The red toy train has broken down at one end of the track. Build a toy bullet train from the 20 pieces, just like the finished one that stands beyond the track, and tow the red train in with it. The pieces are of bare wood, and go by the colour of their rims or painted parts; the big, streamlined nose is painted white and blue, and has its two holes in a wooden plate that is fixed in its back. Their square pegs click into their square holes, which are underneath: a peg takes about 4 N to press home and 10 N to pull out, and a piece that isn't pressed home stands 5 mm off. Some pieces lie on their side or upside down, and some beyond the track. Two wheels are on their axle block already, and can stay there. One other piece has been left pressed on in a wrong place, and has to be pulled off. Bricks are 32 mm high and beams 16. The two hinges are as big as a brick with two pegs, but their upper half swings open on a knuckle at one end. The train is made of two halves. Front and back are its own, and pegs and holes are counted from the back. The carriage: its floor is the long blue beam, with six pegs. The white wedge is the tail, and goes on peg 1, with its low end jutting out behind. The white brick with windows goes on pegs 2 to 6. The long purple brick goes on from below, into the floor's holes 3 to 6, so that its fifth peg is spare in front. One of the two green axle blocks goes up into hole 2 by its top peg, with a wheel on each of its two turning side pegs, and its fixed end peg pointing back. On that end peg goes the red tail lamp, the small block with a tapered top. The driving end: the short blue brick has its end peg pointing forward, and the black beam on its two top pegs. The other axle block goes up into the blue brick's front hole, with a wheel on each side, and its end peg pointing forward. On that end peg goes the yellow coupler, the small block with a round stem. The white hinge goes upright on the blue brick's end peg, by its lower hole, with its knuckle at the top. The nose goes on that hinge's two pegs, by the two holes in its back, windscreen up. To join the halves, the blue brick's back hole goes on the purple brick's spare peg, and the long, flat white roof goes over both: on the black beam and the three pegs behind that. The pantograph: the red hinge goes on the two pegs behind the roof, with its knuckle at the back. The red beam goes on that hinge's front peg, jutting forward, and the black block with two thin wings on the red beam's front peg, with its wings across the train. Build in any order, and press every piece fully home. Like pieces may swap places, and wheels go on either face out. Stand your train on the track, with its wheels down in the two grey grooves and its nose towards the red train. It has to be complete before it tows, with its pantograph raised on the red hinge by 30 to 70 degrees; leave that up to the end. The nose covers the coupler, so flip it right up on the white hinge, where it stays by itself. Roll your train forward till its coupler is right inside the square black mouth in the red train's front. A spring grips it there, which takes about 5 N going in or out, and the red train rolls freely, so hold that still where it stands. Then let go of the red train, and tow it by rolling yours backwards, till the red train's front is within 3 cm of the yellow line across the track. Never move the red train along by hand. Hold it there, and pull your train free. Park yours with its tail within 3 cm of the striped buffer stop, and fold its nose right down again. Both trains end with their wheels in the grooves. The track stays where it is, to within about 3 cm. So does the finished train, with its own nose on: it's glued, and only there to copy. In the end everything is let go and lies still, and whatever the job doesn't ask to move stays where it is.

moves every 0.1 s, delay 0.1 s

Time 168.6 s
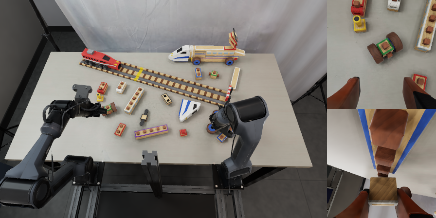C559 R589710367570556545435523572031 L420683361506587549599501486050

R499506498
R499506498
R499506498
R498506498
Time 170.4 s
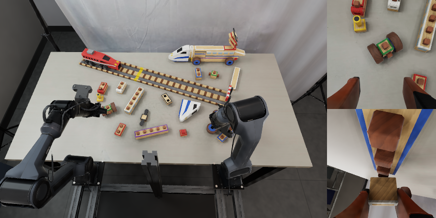C559 R589711367571557543437524574031 L420683361506587549599501486050

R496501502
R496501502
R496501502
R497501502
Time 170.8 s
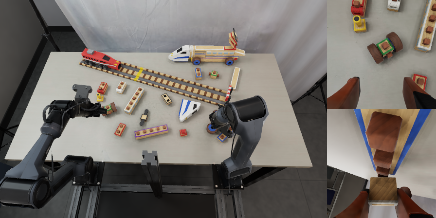C559 R589711367571557542437524574031 L420683361506587549599501486050

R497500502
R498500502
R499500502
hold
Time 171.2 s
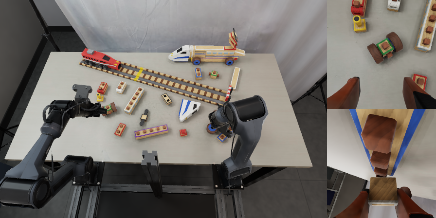C559 R588711367570557542437524574031 L420683361506587549599501486050

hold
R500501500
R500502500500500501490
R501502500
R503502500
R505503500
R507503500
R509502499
